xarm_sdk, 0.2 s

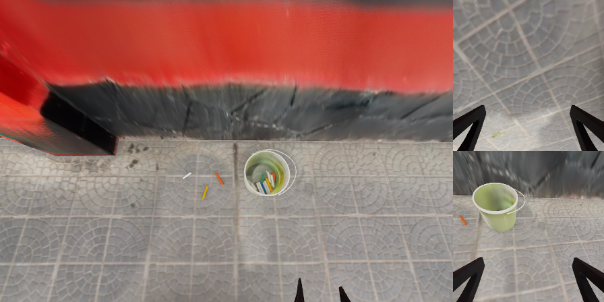R 614 -281 393, 84 -10 -53, -2 -99 15, 99. L 330 512 229, 0 0 -100, -34 -94 0, 99. Base. Camera 777 0 950, 31 2 -95, 12 -99 2
right.set_servo_cartesian([613.9, -281.0, 393.1, 164.1, -56.5, 12.2])
right.set_gripper_position(844)
left.set_servo_cartesian([330.4, 511.5, 229.3, -180.0, 0.0, -20.1])
left.set_gripper_position(845)
base.move(0.0, 0.0, 0.0)

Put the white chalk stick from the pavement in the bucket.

left.set_servo_cartesian([330.4, 511.5, 229.2, -180.0, 0.0, -20.2])
left.set_gripper_position(843)
base.move(9.5, -0.2, -0.6)
